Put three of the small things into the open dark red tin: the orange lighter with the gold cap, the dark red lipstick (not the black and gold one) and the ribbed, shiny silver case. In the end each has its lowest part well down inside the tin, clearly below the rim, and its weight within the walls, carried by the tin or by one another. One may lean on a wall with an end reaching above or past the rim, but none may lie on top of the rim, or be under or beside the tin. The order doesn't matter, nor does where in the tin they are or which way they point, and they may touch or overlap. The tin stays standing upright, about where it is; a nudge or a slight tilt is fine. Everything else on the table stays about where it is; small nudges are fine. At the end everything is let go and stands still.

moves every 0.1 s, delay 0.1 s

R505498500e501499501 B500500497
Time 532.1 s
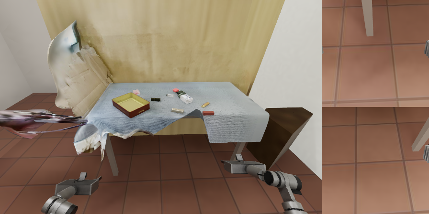C532 R604678382502568574600500498093e604637255 L402695367499569573600501500092e398640239 E500532

R520494501499502498500e505498505 L502498502
R540487502497505495500e511495511 L502498503
R560478502496508492500e517492516 L502498502
R577469499496511491500e522489519 L502498502
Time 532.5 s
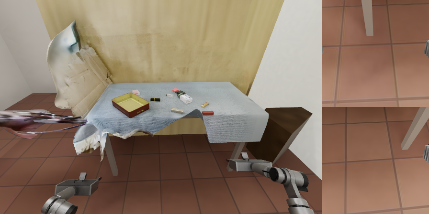C532 R615675382509570571600494494093e607636258 L402695366499569573600501501092e398640239 E500532

R592460493495514491500e526486520 L501499501
R602451484495517491500e529482522
R607443473495520492500e531479523
R607436460495524494500e533475523
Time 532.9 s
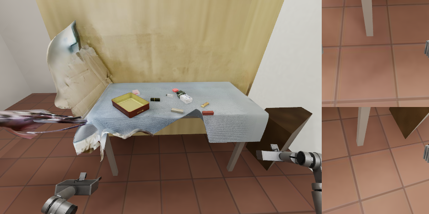C532 R660654375537572559593478470093e620628267 L402695367499569573600501501092e398640239 E500532

R603432446496526497500e535472522
R595431433497528500500e535469519
R582433423499530503500e535467516
R565438416501530507500e534466512
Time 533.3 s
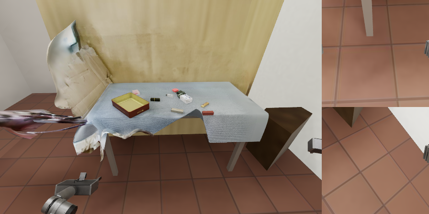C532 R696629352556573539576474440093e632618274 L402695367499569573600501501092e398640239 E500532

R549447413503529510500e532465508
R533455415505528512500e529467504
R518464421507526513500e526468501
R506472431509523514500e523471498
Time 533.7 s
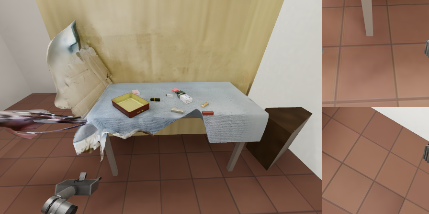C532 R715606312555582517543489411093e646603277 L402695367499569573600501501092e398640239 E500532

R497479441509519514500e521474496
R492485453509516513500e517478495
R491489465508513511500e513482496
R492492477507509509500e510487497
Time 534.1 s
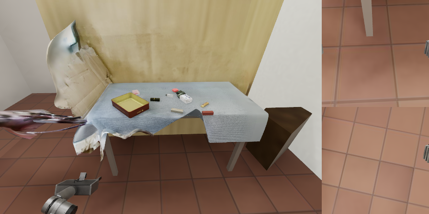C532 R713599291544589515520507402093e653594275 L402695367499569573600501501092e398640239 E500532

R494495487505505505500e506492497
R497499496502502502500e502497499
hold
hold
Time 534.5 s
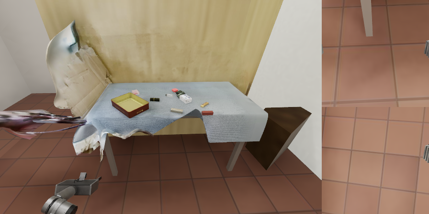C532 R711597287541590517515511402093e655592275 L402695367499569573600501501092e398640239 E500532

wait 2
B505501506
B509503512
B514504516
B517506519
B518506520
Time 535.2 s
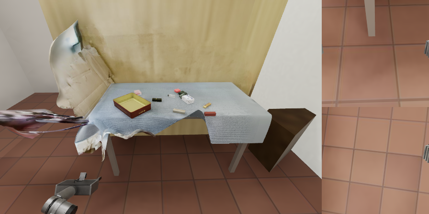C532 R710598291541590517516512402093e654592277 L400695367498569573600501502092e398640239 E500532

B518506520
B518506520
B518506520
B518506520
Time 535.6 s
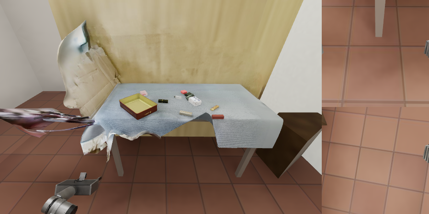C532 R709596288541590517516512402093e653591275 L400694366499569573600501501092e396639238 E500532

B518506520
B518506520
B518506520
B518506520
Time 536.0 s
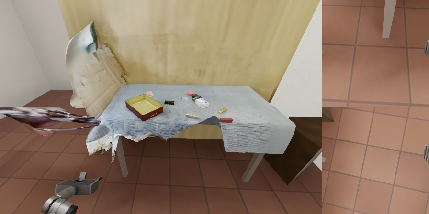C532 R711596293540590518517512402093e655591279 L401694366498569573600501503092e399639238 E500532

B518506520
B518506519
B518506519
B518506520
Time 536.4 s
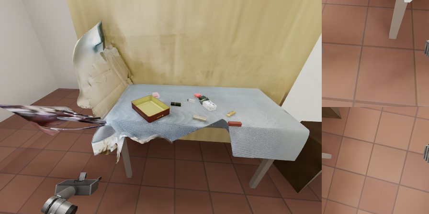C532 R709599289541590517516512402093e653593276 L399696366498569573600501501092e396642239 E500532

B518506520
B518506520
B518506520
B518506520
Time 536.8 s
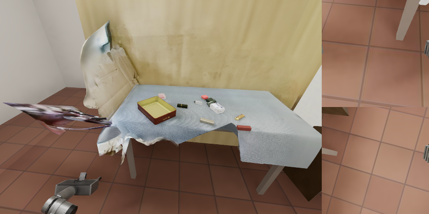C532 R709598292540590518517512402093e654592278 L399695365498569573600501502092e397641238 E500532

B518506520
B518505520
B518505520
B518505519
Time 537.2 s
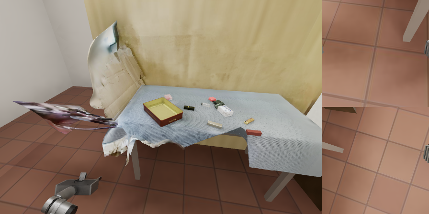C532 R713595293540590518518512402093e658589278 L402692363497569573600501503092e402638236 E500532

B518506519
B518506520
B518506520
B518506520
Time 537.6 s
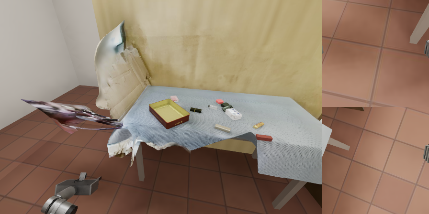C532 R710597292541590518517512402093e654592279 L400694367498569573600501502092e397640239 E500532

B518506520
B518506520
B518506520
B518506520
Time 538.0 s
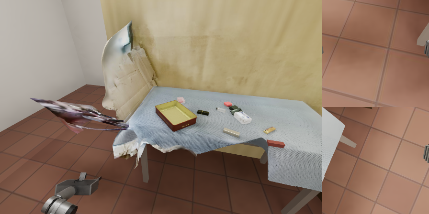C532 R709596289541590517516512402093e653590276 L400693365498569573600501502092e397639237 E500532

B518506520
B518505520
B518505519
B518505520
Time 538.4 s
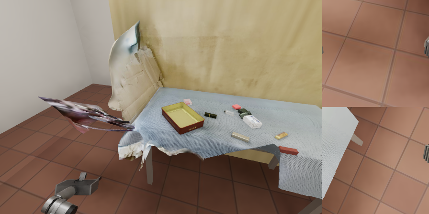C532 R711596293540590518517512402093e655590279 L400693367498569573600501502092e398639239 E500532

B518506520
B518506520
B518506520
B518506520
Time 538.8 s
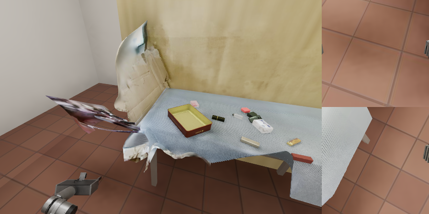C532 R708593291541590517516512402093e652587277 L399690369499569573600501501092e395635241 E500532

B518505520
B518505520
B518505520
B518506519
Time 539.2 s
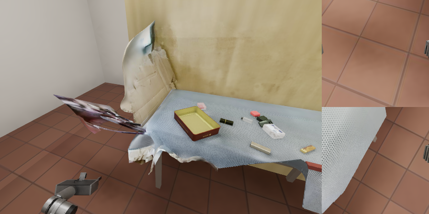C531 R710596290541590517516512402093e654590277 L401693368499569573600501501092e397639240 E500532

B518506519
B518506519
B518506520
B518505520
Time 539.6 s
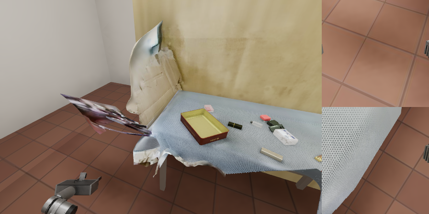C532 R711597288541590517515512402093e655591275 L402694367499569573600501501092e398639240 E500532

B518505520
B518505520
B518506520
B518506520
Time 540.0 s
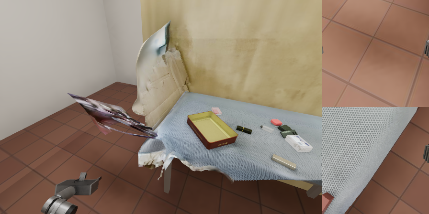C532 R712597291541590517516512402093e656592277 L402694367498569573600501502092e399640239 E500532

B518506520
B518505520
B518505520
B518505520
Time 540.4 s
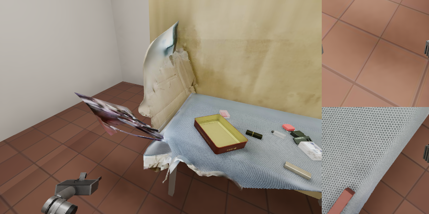C532 R709593290541590517516512402093e653587277 L399690366498569573600501502092e396636239 E500532

B518505520
B518506520
B518506520
B518506520
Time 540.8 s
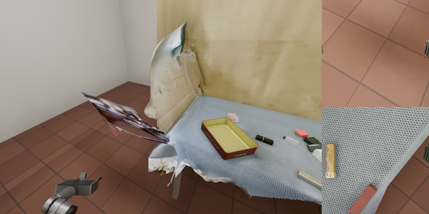C532 R709597291541590518516512402093e653591277 L399694366498569573600501502092e397640238 E500532

B518505520
B518505520
B518505520
B518505520
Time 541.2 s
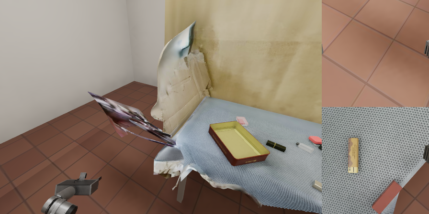C532 R711597292540590518517512402093e655591278 L400694366498569573600501502092e399640238 E500532

B514504514
B509502508
hold
hold
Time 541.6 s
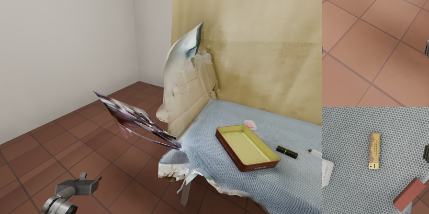C532 R710596290541590517516512402093e654590276 L400693367498569573600501501092e398639239 E500532

hold
hold
E203518
E203518
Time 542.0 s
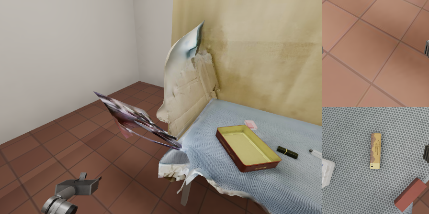C532 R710596290541590517516512402093e654590276 L401693367498569573600501501092e398639239 E487533

E245508
E315501
E387500
E459500
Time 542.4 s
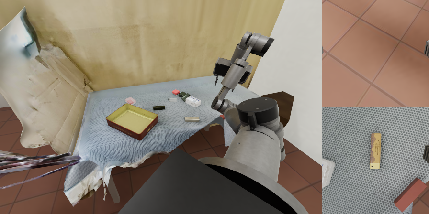C536 R595596436512590543586512451093e571590384 L341693243442569544562501579092e438639160 E447535

E494500
hold
hold
R501506502498500500500e500501500
R502522508493501501500e499503498
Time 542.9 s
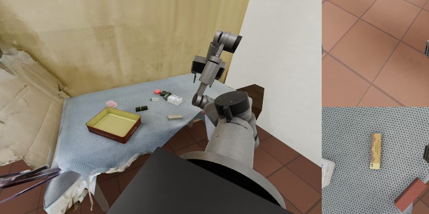C536 R561597446505590543593512465093e545591390 L339693217436569535549501587092e448639150 E441535

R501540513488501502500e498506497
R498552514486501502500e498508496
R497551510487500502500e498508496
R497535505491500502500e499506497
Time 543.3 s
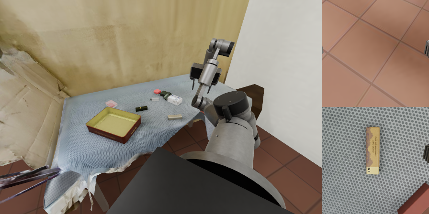C536 R561616451503597526592507461093e544593390 L339693217436569535549501587092e448639150 E441535

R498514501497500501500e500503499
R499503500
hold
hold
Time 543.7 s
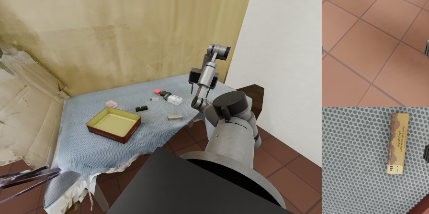C536 R561620451502597523592507461093e544594389 L339693217436569535549501587092e448639150 E441535

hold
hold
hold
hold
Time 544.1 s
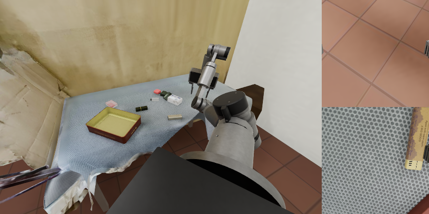C536 R561620451502597523592507461093e543594388 L339693217436569535549501587092e448639150 E441535

R508499500503501499500e498502499
R526497498508504499500e493508495
R542499490510507498500e490512493
R538503486507507498500e492511493
R517504492502504499500e496505497
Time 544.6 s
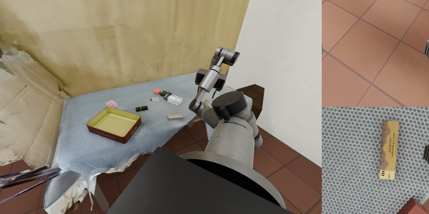C536 R575619448507594534589510455093e542597387 L339693217436569535549501587092e448639150 E441535

R503501498
hold
hold
hold
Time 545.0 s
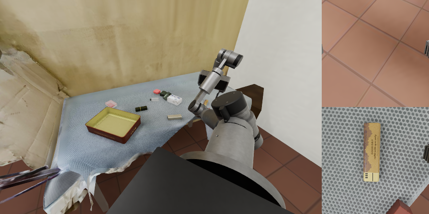C536 R576619448508594534589509454093e541598386 L339693217436569535549501587092e448639150 E441535

R500502500498500500460
R499504500496500501460
R498506500493500502465
R499507501491501502478
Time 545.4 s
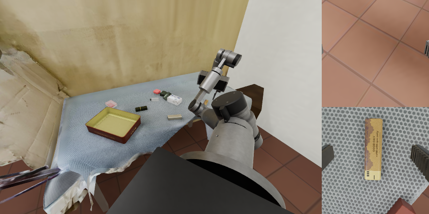C536 R574622448506596528589508454057e542596388 L339693217436569535549501587092e448639150 E441535

R499508501489501502491
R498509501488500503500
R499509500488500503500e519486507
R499509500489500502500e521487505
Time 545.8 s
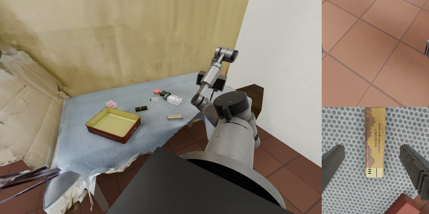C536 R573625448503599513588503453050e545590390 L339693217436569535549501587092e448639150 E441535

R500510500492500501500
R500511501494500502500
R500512500496500501500
R500511500
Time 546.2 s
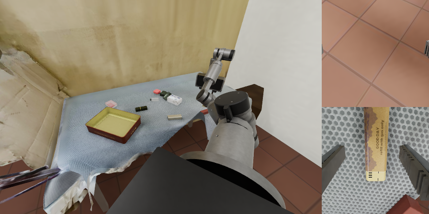C536 R573630448500600501588500453049e551587392 L339693217436569535549501587092e448639150 E441535

R500511500e509508496
R500510500e510508496
R501506499499500500460
R501501500500501500460
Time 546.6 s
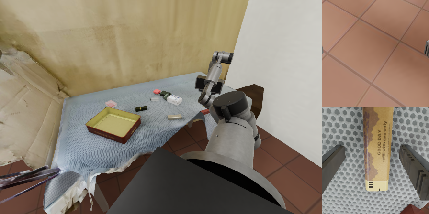C536 R573634448501600500588499453039e553589391 L339693217436569535549501587092e448639150 E441535

R501500500500500500462
R500500500500500500475
R500500500500500500480
R500500500500500500480
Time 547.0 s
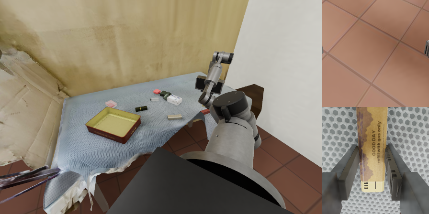C536 R573634448500600500588500453022e553589391 L339693217436569535549501587092e448639150 E441535

R500500500500500500480
R500495500
R500489500
R500487500
R500487500
R501487500502500500490
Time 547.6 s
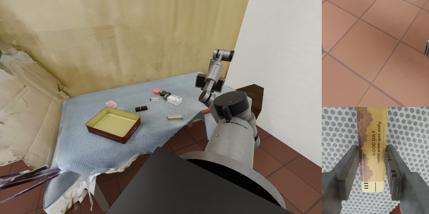C536 R573629448501600500588500453022e553587392 L339693217436569535549501587092e448639150 E441535

R501487501e508499500
R500487500502500499490e509499500
R501486500
R501487500502500500490
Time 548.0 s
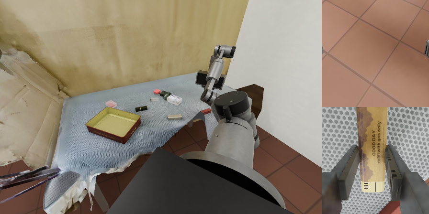C536 R573624448502600503588500453022e555586392 L339693217436569535549501587092e448639150 E441535

R501487500503500500490
R500487500
R500487500502500499490e508497500
R501492500e509500499
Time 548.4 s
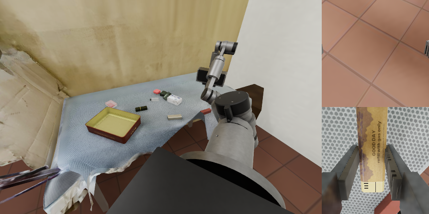C536 R573619448502600506588501453022e555584392 L339693217436569535549501587092e448639150 E441535

R501498500
hold
hold
R491500502501497500490e496502500
R464499506503489500490e484507499
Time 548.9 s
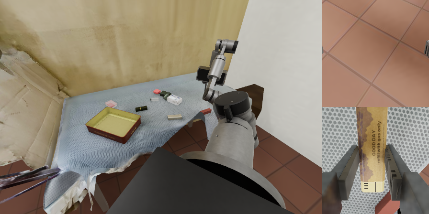C536 R572618449502600508589502454022e554586392 L339693217436569535549501587092e448639150 E441535

R428498507505477500490e468513498
R393498502507465499490e453518495
R365496488510455499490e443521489
R347493467511448500490e437521483
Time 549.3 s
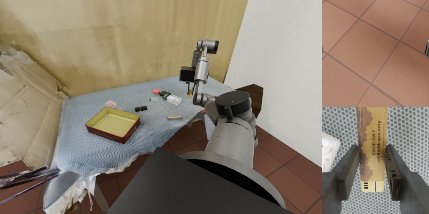C536 R538617450499599517600503491022e542590390 L339693217436569535549501587092e448639150 E441535

R343491442511444499490e436518478
R353490420511442498490e438514473
R375491406510444499490e445511471
R403493405509451499490e455508472
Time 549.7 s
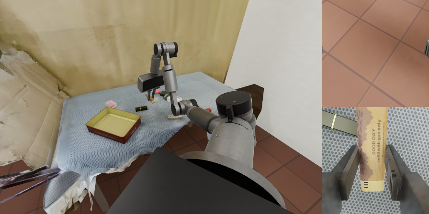C536 R470612418480595524567495575022e516598380 L339693216436569535549501587092e448639150 E441535

R434495420508463499490e467505477
R464497450505477499490e480502485
R487499480502491499490e492501494
R498500496
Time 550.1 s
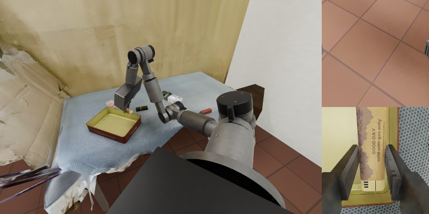C536 R452611396473593523536488592022e505599373 L339693217436569535549501587092e448639150 E441535

hold
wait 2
R499505499498500498490
R499509498497500496490
R499511498496500496490
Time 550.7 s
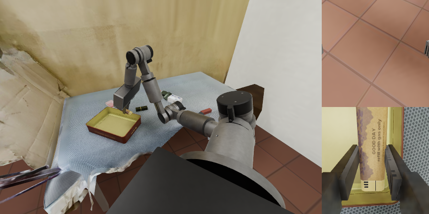C536 R452613395475595521535488593022e504599373 L339693217436569535549501587092e448639150 E441535

R499513498495500495490
R498514498495500494490
R498513498496500494490
R498513497496500495490
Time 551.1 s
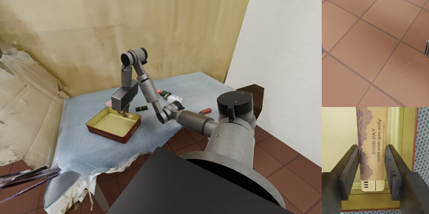C536 R452619394483598514535492594022e503599372 L339693217436569535549501587092e448639150 E441535

R499513498495500495490
R499513498495500495490
R499513498496500495490
R499513499496500495490
